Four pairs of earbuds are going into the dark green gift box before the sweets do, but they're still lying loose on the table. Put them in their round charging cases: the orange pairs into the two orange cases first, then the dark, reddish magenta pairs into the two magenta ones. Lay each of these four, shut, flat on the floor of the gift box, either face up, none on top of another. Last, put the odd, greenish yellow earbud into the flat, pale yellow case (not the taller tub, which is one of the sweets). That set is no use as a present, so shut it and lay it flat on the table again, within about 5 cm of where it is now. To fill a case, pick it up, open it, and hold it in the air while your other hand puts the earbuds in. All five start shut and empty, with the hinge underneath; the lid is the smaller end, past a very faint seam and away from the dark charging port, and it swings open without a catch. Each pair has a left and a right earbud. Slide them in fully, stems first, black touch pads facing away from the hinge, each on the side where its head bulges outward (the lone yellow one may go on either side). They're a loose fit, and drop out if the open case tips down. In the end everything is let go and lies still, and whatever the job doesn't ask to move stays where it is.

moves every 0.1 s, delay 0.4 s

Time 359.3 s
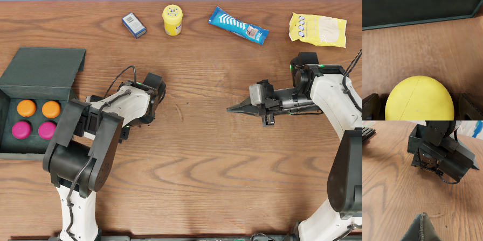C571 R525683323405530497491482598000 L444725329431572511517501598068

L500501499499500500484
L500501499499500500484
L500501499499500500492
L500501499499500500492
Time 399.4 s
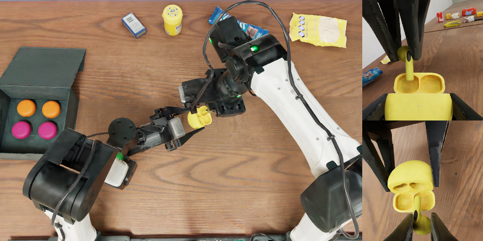C571 R515684324471596499479495598016 L511691320593500536535525410049

R496505497499499500500
R497505497
R497504498
R497504498
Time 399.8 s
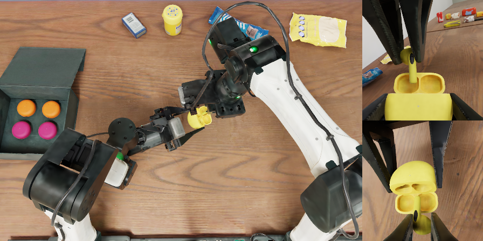C571 R515684323471596498479495598016 L511691320593500536535525410049

R496503498
R496503497
R497502498
R499502499
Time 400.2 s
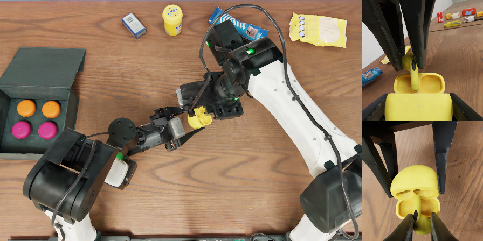C571 R513685323471596498478496598016 L511691320593500536535525410049

hold
hold
hold
hold
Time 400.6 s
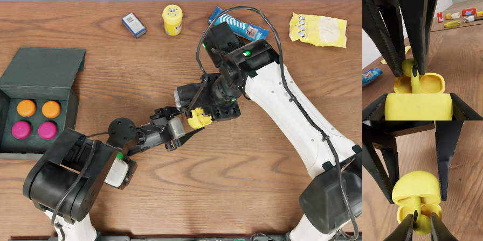C571 R512686322471596498478496597016 L511691320593500536535525410049

hold
R499501499
R497502498
R496502498
R497501498
R498501499
hold
R498502500500499500500
R497503500
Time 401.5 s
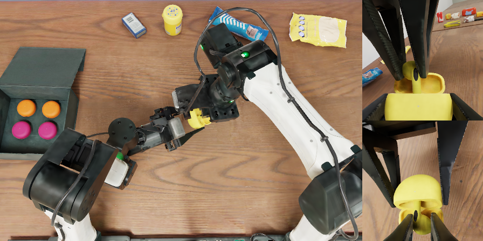C571 R511686321471596497478496598016 L511691320593500536535525410049

R496504500501499501500
R496505501
R498505500
R499504501
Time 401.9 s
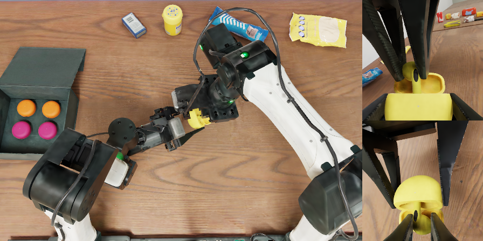C571 R511686321471596497479496598016 L511691320593500536535525410049

R499503501
R499503501
R500503501
R500503500
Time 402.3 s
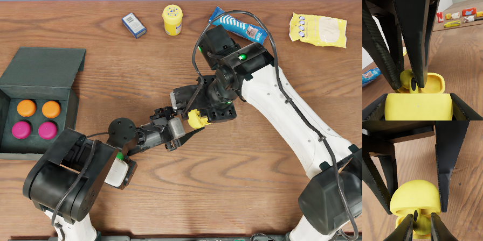C571 R510687322470595498478495597016 L511691320593500536535525410049

R500503500
R500503500
R500503500
R500502500
R500502500
R500502500
R500502500
R500502500
R500502500
R500502500
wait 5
R501501501501500500514
R501501501501500500505
hold
R500498501501500500495
